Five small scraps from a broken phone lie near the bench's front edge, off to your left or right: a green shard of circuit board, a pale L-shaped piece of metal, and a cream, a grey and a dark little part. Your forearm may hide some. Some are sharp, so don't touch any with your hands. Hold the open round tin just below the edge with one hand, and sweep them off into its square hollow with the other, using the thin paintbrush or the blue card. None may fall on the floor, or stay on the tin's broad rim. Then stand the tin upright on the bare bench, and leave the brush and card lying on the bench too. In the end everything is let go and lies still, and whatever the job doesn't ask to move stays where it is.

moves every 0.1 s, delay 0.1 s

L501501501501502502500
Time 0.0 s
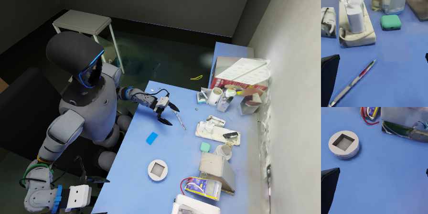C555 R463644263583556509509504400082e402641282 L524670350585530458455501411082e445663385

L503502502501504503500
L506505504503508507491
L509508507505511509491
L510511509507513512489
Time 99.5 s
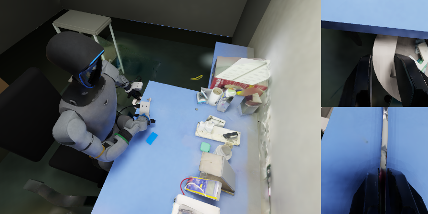C555 R484694371506568573600500492008e454655303 L473705407558581490485498401020e414644391

R494501501
R494501500
R494501500499499500493
R494501500
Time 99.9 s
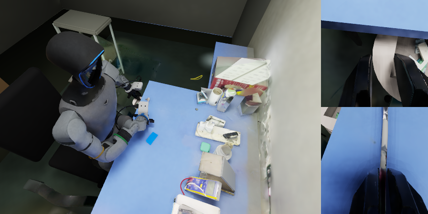C555 R482694371505568573600500494008e453655303 L473705407558581490485498401020e414644391

R495501500499499500493
R495501500
R495501500500498500493
R495501500
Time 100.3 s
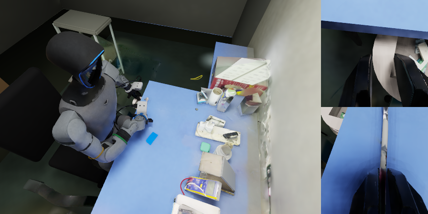C555 R481694371504568573600499495008e453656303 L473705407558581490485498401020e414644391

R496501500
R495501500
R495501500
R495501500499499500493
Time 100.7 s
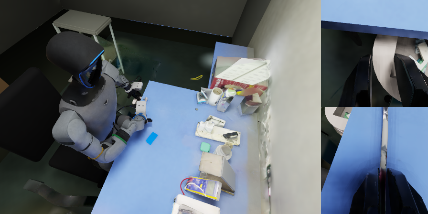C555 R479694372503568573600499496008e452656302 L473705407558581490485498401020e414644391

R497501500
hold
hold
hold
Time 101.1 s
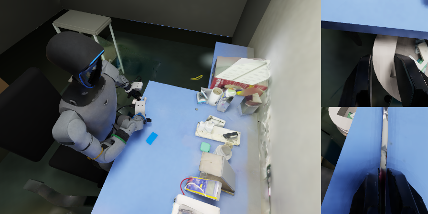C555 R479694372503568573600499497008e452656302 L473705407558581490485498401020e415644391

L501500506
L501500511
L501500513
R497501500 L500499509
R493501501500499500493 L500499504
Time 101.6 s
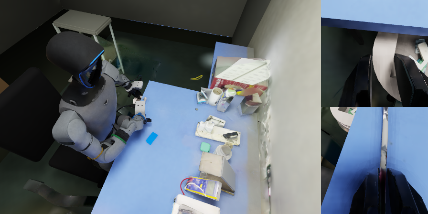C555 R479694372503568573600499497008e452656302 L473706410557581490485499401020e415644392

R491501502 L501499503
R490501503499498501493 L500499502
R490501503 L500499502
R490501502 L501499502
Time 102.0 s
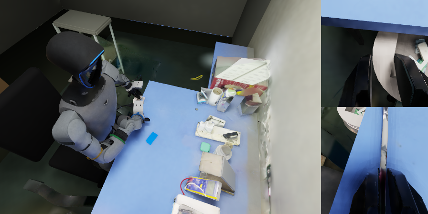C555 R476694373502568573600500498008e451657302 L473706410558581490485499401020e415644392

R492501501500499500493 L500499502
R495501501
R497498500
R498496500501499500493
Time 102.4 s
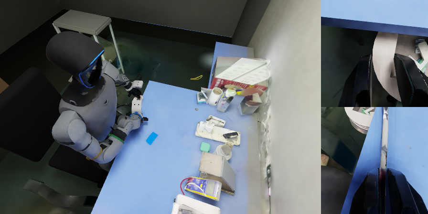C555 R474694373501568573600500499008e450657302 L473705411558581490485499401020e416644392

R499494500
R501492502503500500493
R501492502503500499493
R502491503504500499493
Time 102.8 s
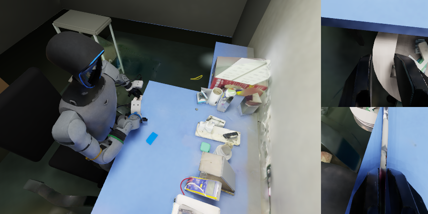C555 R473694372499569572600501500008e450657302 L473705411558581490485499401020e416644392

R503490504504500498493
R503488505504500498493
R503487506505500498493
R503486507505500498493
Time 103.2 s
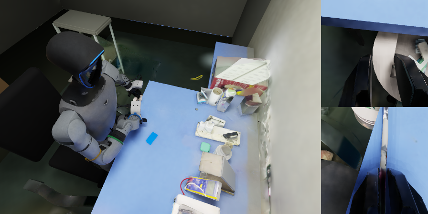C555 R472694371499570572600502499008e449657301 L473705411558581490485499401020e415644392

R504485508506500498493
R504483508507500498493
R504483509507499497493
R503483509507499497493
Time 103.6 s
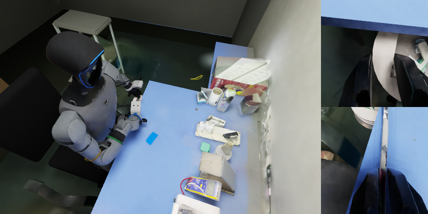C555 R472693370499569572600502499008e449657300 L473705411558581490485499401020e415644392

R503483509507499497493
R504482509507499497493
R504484509506499497493
R503486509506500498493
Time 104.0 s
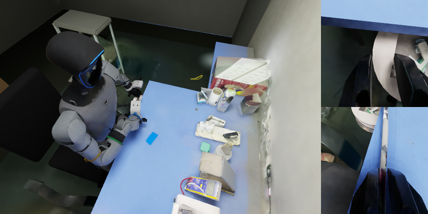C555 R472692370499568574600502499008e449657300 L473705411558581490485499401020e415644392

R504487508505500497493
R504487509506499497493
R504487509505499497493
R504487509505499497493
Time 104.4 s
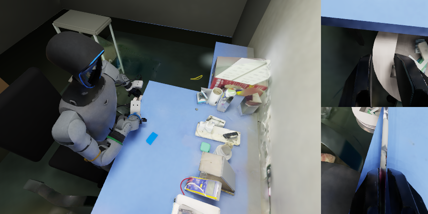C555 R472691371499567574600502499008e449657300 L473705411558581490485499401020e415644392

R503490506504500498493
R502493505503499498493
R501496503
R501498501
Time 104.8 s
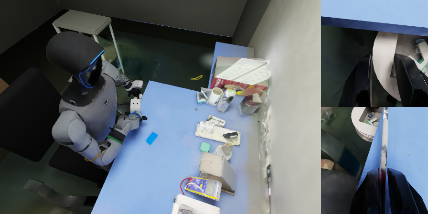C555 R473689372500564576600500500008e450657300 L473705411558581490485499401020e415644392

hold
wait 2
R501500498 L495500503
R502501496500501500493 L489501505
R503501494 L486501507
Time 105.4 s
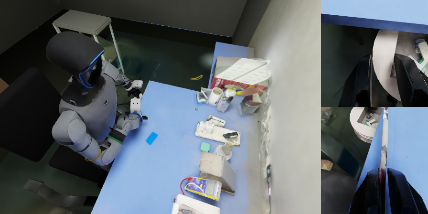C555 R473689372500565576600500500008e450657300 L471706412558581490485499401020e415644392

R502500495 L490500505
R503501492500501500493 L490500505
R505501489499502501493 L489501505
R507502486 L486501506
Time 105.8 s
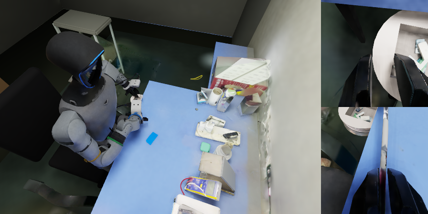C555 R475689369502565576600500498008e450656298 L467706413558581490485499401020e414642392

R506501487 L488501505
R507501486499502500493 L491501504
R507500487 L494501503
R508501486499502500493 L494500502
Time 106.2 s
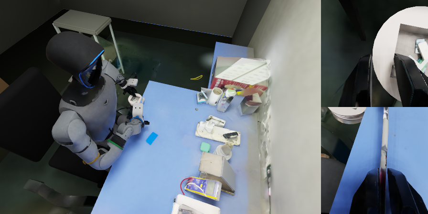C555 R477689365503566575600501496008e449656295 L465706415558581490484499401020e413642392

R508501485 L494500502
R506500490 L495500502
R506500489499502499493 L497499501
R507501487 L498497501
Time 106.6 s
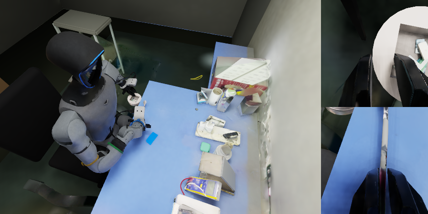C555 R479690361504566575600501495008e449655292 L463706415558581490485499401020e413641392

R508502484499502500493 L499495500
R508502484499502500493 L499494500
R507501489 L499496500
R506502490 L499493500
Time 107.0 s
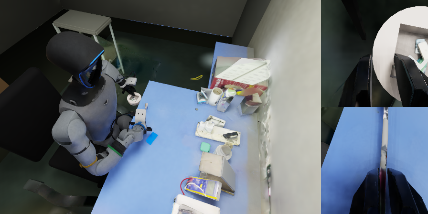C555 R481690356506567574600500492008e449654290 L463704416558581490485499401020e412640392

R506503489499502500493 L499488500
R507504487 L500484500
R507504487498502501493 L501484499
R505504491 L501484499
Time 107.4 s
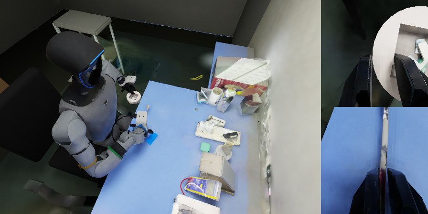C555 R483691353506568573600500491008e449654289 L463700416558581490485499401020e411637392

R504504494 L501483500
R503505495 L501483500
R503505495 L501483500
R503505495498501500493 L501483500
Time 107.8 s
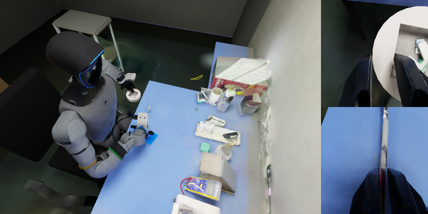C555 R484692352506568573600500491008e449654288 L463694416558581490485499401020e409634392

R502504495 L501487500
R502505496 L503487500
R502506496 L505486500
R502507496 L506484500
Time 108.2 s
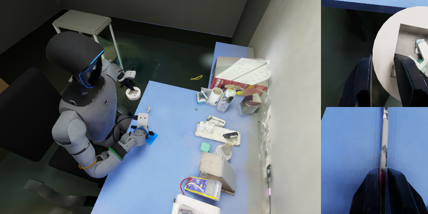C555 R484693352506569572600501491008e449654288 L464689415558581490485499401020e408632392

R502506497498501500493 L507483500
R501505497 L505486500
R501505497 L509490499
R501505496 L512494498
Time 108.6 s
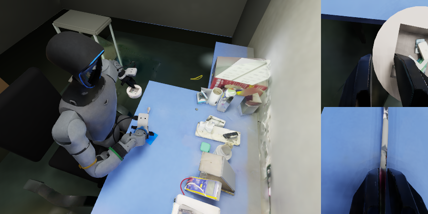C555 R484693352506569572600501491008e449654289 L466685415558581489485498401020e408630394

R501505496497501500493 L515496498
R501505496 L515496497
R501505496 L515496498
R502504496 L511497498
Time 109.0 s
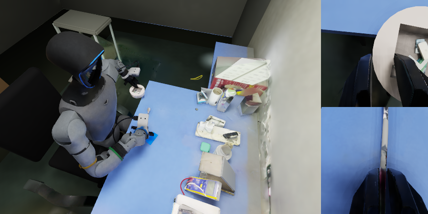C555 R484694352506569572600501490008e449654289 L472683414558581489485498401020e410631396

R502503497 L512499498
R501503497 L513500498
R501503497 L516499497
R502503496 L515500497
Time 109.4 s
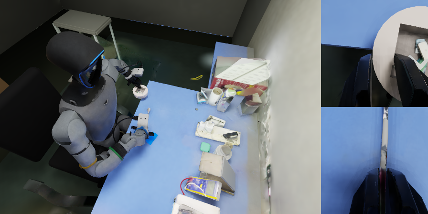C555 R484694352506570571600501490008e449654289 L477683413558581489485498401020e413633399

R501502497 L515500497
R501502497 L515500498
R501502497 L511500498
R501502498 L512500498
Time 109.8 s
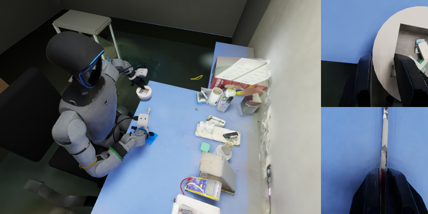C555 R484694352506570571600501490008e449654289 L482683411558581489485498401020e416636402

R500501498 L513500498
R500501498 L516500497
L514501497
L512501497
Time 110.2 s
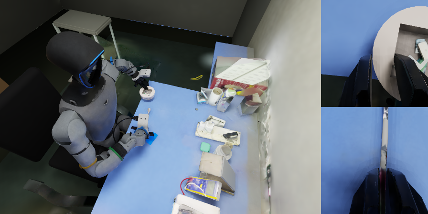C555 R484694352506570571600501490008e449654289 L487683411558581490485498401020e420639404

L511502497
L510502497
L506501498
L504503499
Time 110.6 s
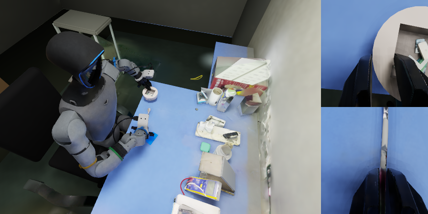C555 R484694352507570571600501490008e449654289 L490683410558581490485499401020e424641405

L506504498
L508504498
L507504499
L506504499
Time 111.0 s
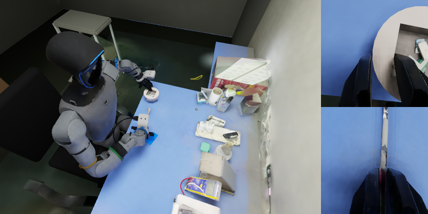C555 R484694352507570571600501490008e449654289 L492684409558581490485498401020e426642406

L505504499
L505503499
L505503500
L505503500
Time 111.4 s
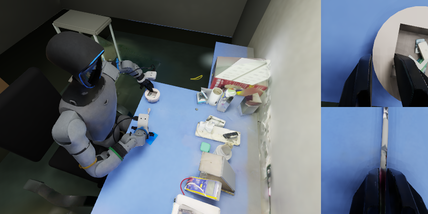C555 R484694352507570571600501490008e449654289 L494685408558581489485497401020e427643406

L504502501
L504502501
L504503501
L503504501
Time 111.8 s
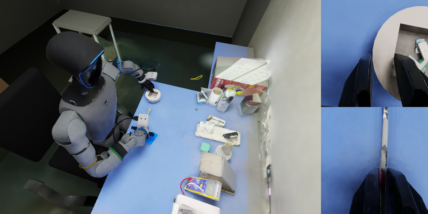C555 R484694352507570571600501490008e449654289 L494686408557581489485497401020e428644406

L503504501
L504504501
L504504501
L503504501
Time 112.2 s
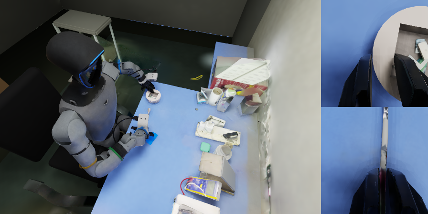C555 R484694352507570571600501490008e449654289 L495688408557581489485497401020e428644406

L503503501
L503502501
L502501501
L502500501
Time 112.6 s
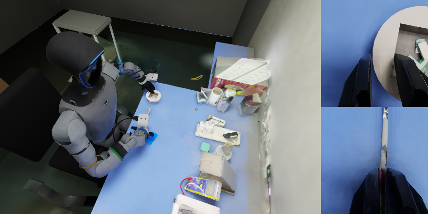C555 R484694352507570571600501490008e449654289 L495689408557581489485497401020e429645406

L502500501
L502500501
hold
hold
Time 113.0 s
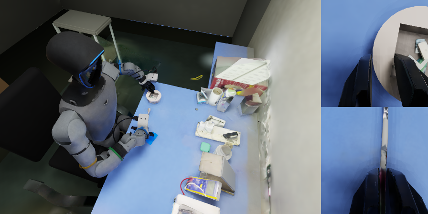C555 R484694352507570571600501490008e449654289 L495689408558581490485498401020e429645406

hold
hold
R500500500500500500515 L500500500500500500514
R500500500500500500515 L500500500500500500506
R500500501500499500510
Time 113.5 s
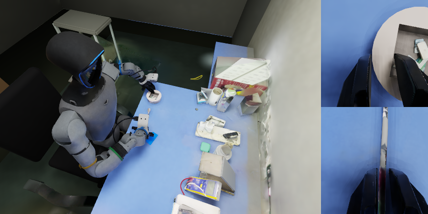C555 R484695351507571570599501489020e449654289 L496689408558581490485498401028e429645406

R500498503
R500498503
R500498503
R500498503
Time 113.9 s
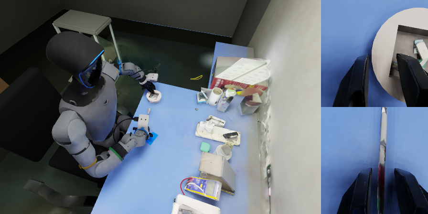C555 R484695351506571570599501490021e449654289 L496689408558581490485498401026e429645406

R500496502 L500500500
R500494502 L500499500
R500488501501500499511 L501496500
R500484499501500500511 L502492499
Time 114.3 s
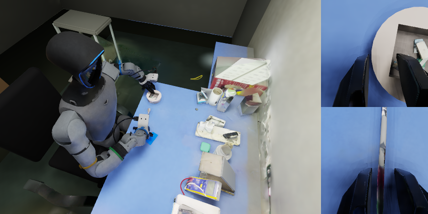C555 R484694351507571570600500490025e450653288 L495689408557581490485498401026e429645406

R500482499501500500506 L503490499
R501482497501500500512 L502489498500501499505
R501483495501500500511 L502488499500501499505
R501482494501501500506 L501487499
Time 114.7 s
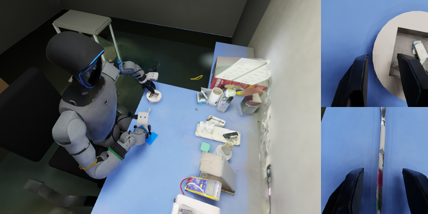C555 R484688350507571570600500490041e450652287 L496686408558581491485499401030e429645406

R500482495 L501487499
R500485496 L500489498
R501486495500500500510 L499488499499500500511
R501486495500500500510 L498485499499500500511
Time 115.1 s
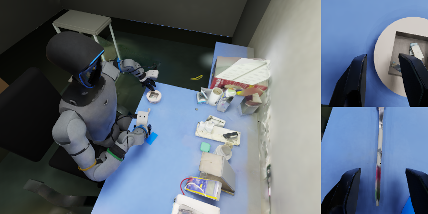C555 R484684348507571570599500490046e451651285 L496682409558581491486500401035e430644407

R501485494500500500506 L496483500500501500506
R501485494 L496482500
R501486494 L496484500
R501490496 L497487500499500500515
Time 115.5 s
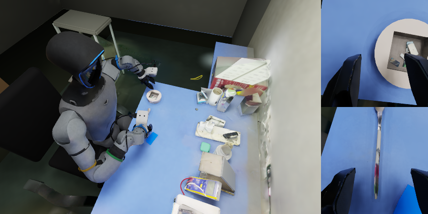C555 R484679346507571570600500490052e452650283 L494676409558581491485500401040e429642408

R501494498 L496490500499500500515e496489505
R501496499 L497492500499501500508e495487505
R501496498 L498493499
R501496498 L500493500
